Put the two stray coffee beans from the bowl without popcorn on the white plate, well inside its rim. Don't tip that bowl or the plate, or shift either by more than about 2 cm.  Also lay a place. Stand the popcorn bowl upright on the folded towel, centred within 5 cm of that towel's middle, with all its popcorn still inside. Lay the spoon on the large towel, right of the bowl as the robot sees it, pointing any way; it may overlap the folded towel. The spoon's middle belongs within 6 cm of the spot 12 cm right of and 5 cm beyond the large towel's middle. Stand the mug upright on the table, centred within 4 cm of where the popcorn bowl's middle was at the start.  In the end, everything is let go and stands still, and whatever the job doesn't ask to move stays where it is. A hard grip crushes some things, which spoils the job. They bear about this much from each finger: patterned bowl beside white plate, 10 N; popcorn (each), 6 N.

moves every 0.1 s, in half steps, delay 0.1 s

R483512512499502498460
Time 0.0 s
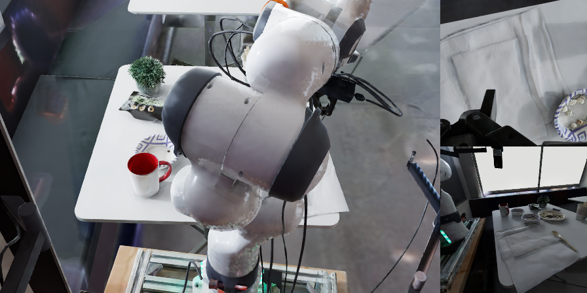C544 R544684461475597496405476520087e507598359

R465524522499504498460
R445538537501508496460
R431548548500510494460
R426552552500510494460
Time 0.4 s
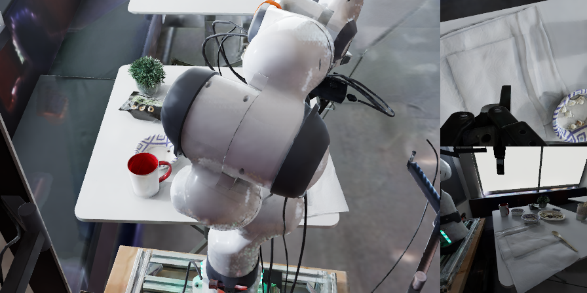C544 R540687464476597496405477522059e507598360

R424552552502510493468
R424552552502512493478
R424552552502512493488
R445538537501510496500
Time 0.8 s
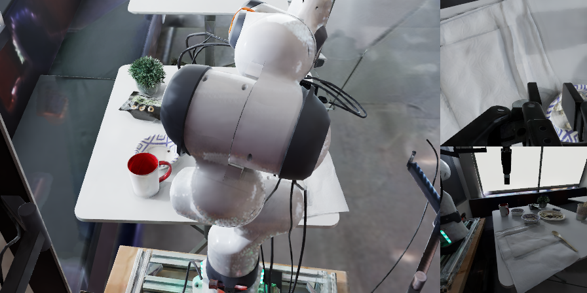C544 R529694471480598497405481525023e507596363

R445538537501510497500
R442538542501512497500
R432544550503512495500
R445536539501510496500
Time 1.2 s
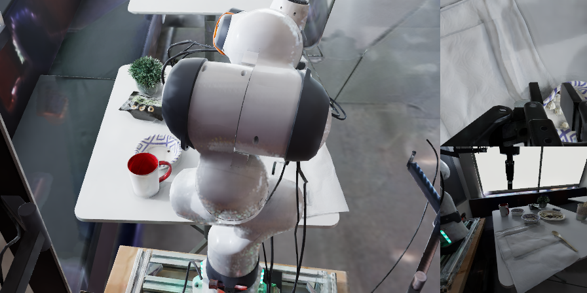C544 R519701477482598498406484529022e508595368

R444540540501510496500
R440542543501510497500
R431548548501512496500
R445538537501510497500
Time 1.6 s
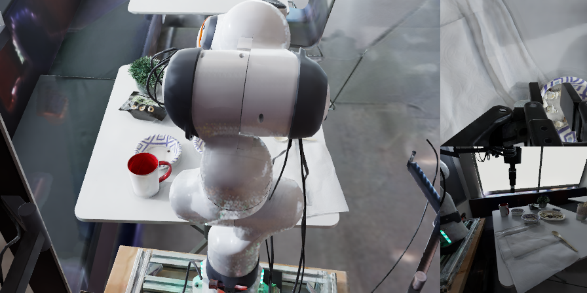C544 R512706482485599498406486532022e508593374

R441540538501510496500
R438542543501510497500
R430546550501512496500
R444536541501510497500
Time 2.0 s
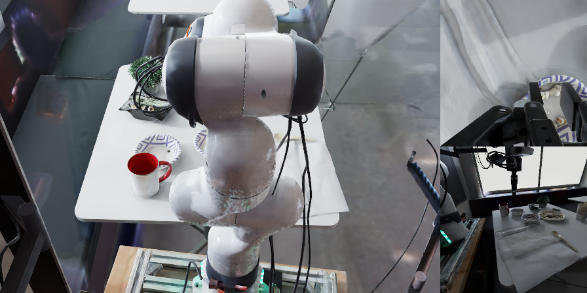C544 R504712486488599499407489535022e508592381

R442536547499510498500
R437538550501510497500
R428542557501512496500
R440534547499510498500
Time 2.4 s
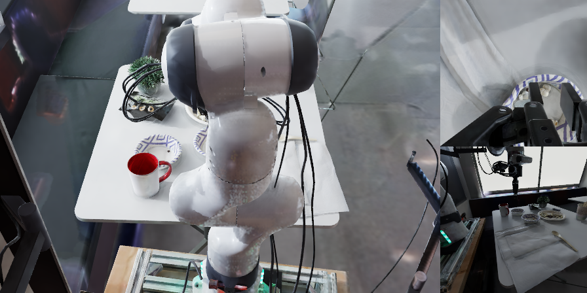C544 R496718491490600500408491538022e507591390

R440538547499510496500
R439540552499510496500
R433546558500510494500
R446536547501508496500
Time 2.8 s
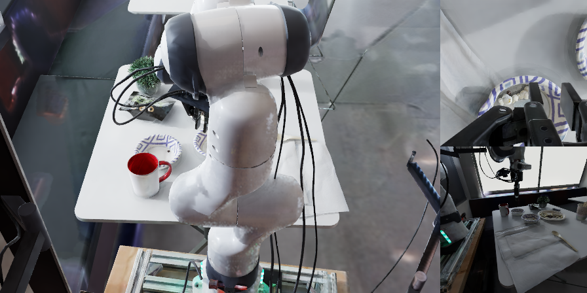C544 R486724497492600500410493543022e505592401

R444540548501508496500
R441542551500508494500
R432546556500510494500
R443538546501508496500
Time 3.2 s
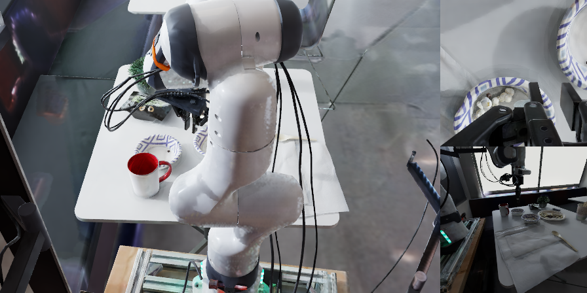C544 R479729502494600500411495545022e504593410

R442540548501508496500
R444540548501508496500
R444538548501508496500
R445536545501508496500
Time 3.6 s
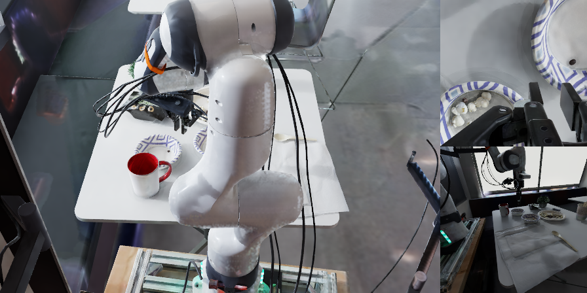C544 R471735507497600499412498548022e503596420

R459528536501506497500
R466522532501506497500
R474518530
R475514527
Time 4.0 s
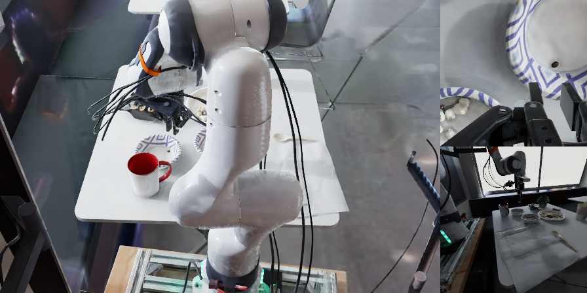C544 R465739511498600499414499550022e501599427

R476512525501504497500
R480512523
R482512521
R483512520503504495500
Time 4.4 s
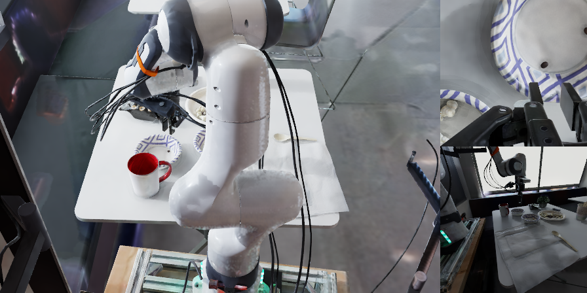C544 R462741513498600499414499551022e500601430

R485510520503504495500
R489506516
R494504513
R499502511
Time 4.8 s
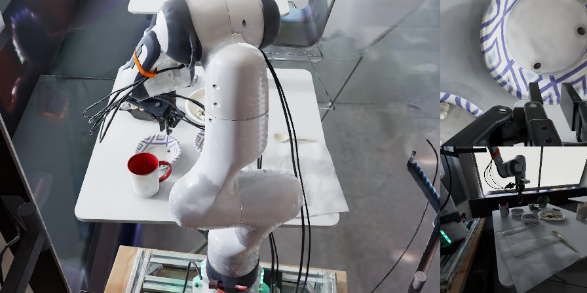C544 R460742514499600499414500552022e500602432

R501500510
R501500510
R499500509
R498500507
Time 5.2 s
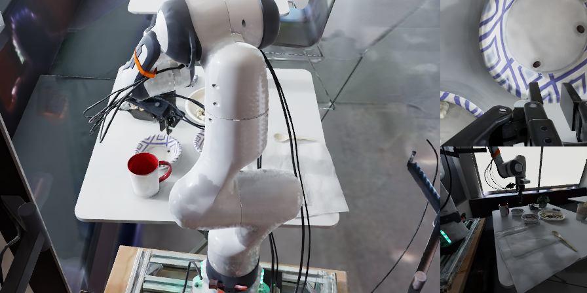C544 R460742515500600500415500552022e499602433

R499500504
hold
hold
hold
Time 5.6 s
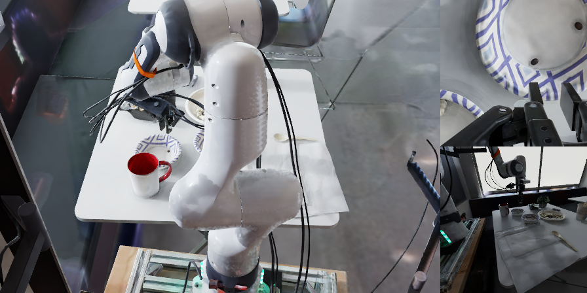C544 R460742516500600500415500553022e499603433

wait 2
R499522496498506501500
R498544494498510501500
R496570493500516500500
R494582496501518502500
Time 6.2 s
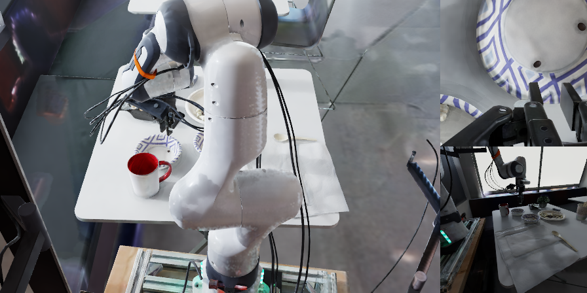C544 R460745515501600499417501555022e499604435

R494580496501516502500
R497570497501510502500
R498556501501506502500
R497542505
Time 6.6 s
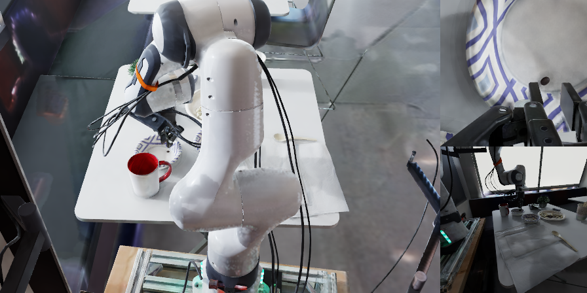C544 R460757514501600498421501561022e497608441

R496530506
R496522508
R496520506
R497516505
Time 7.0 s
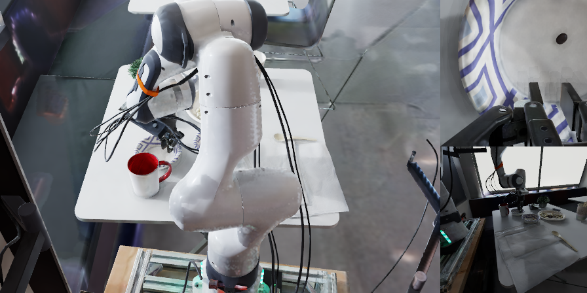C544 R460762514500600498421501562022e496611445

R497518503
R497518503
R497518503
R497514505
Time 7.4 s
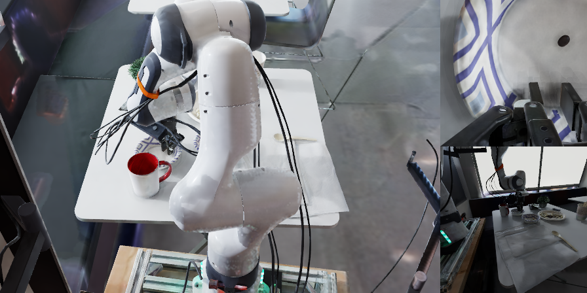C544 R460764514500600498421501562022e495612446

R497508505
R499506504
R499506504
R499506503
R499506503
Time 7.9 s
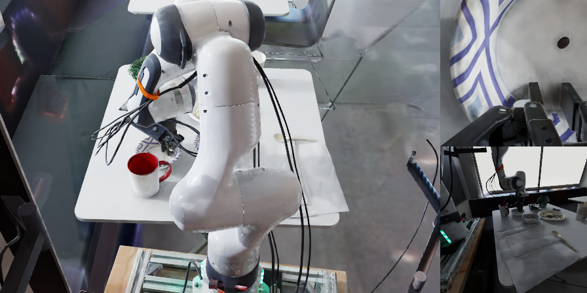C544 R460765514500600499421501562022e495613446

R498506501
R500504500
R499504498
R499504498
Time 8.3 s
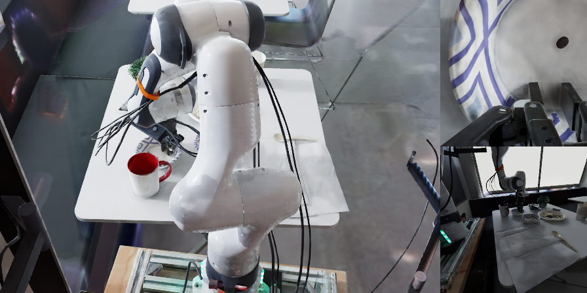C544 R460765515500600499422500562022e495613446

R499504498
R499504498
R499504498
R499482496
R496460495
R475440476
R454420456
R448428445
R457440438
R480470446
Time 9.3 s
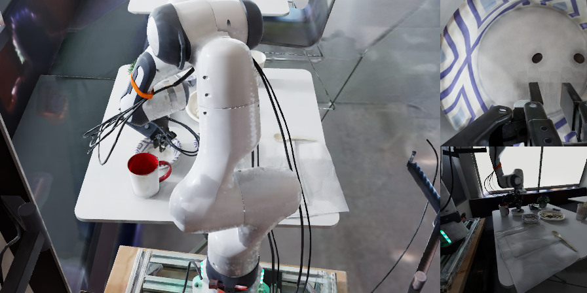C544 R453760513499600502421498561022e494611443

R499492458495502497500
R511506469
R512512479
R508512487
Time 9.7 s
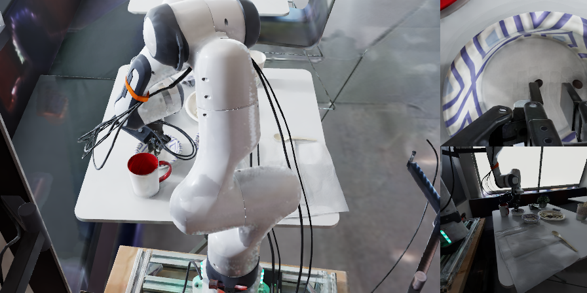C544 R451761508500600500421500562022e492610442

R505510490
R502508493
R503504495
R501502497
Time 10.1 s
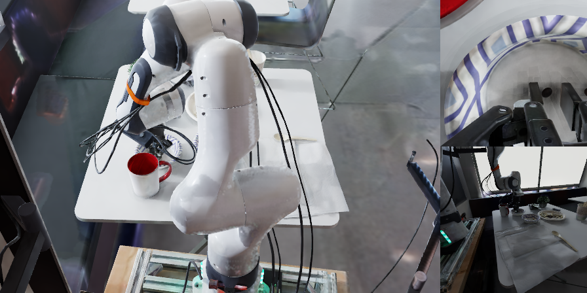C544 R451764508500600500422500562022e491611443

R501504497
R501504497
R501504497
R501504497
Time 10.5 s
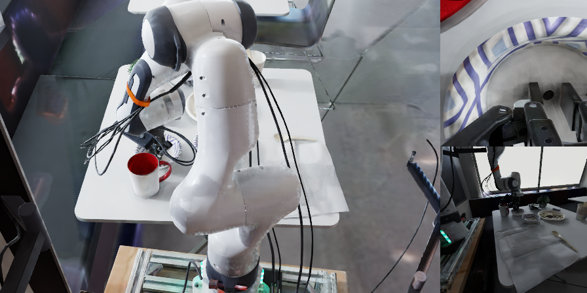C544 R451765507500600500422500562022e491612444

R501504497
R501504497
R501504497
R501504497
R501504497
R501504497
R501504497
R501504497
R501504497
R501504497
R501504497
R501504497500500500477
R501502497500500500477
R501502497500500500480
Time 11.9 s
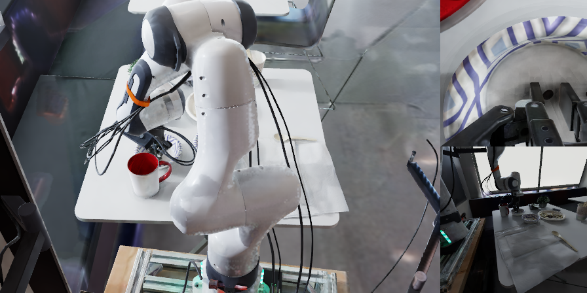C544 R451765508500600500422500562010e491612444

R503502495497500499490
R503476495497500499493
R503450495497500499493
R503414495497500499493
R503380495
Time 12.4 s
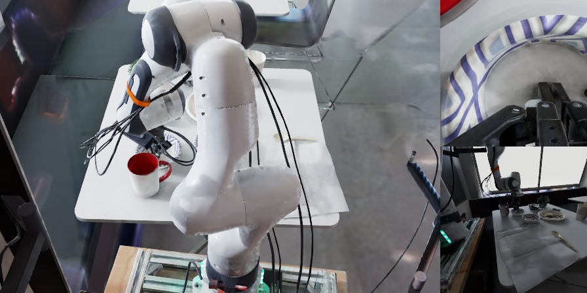C544 R451764508500600501422499562007e491611443

R503388491
R504410488
R509440482
R511464477
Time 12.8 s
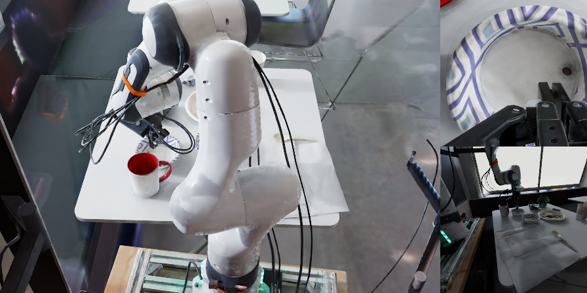C544 R450753510500600502422499563007e493607438

R511474477494498502493
R510474478494498502493
R508472485
R505476490
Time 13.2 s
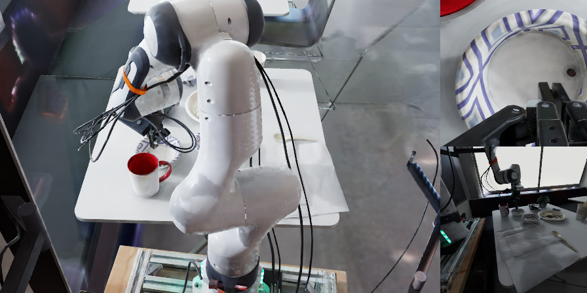C544 R451752508500600500422500562007e494605436

R502484493
R501494496
hold
R499506503
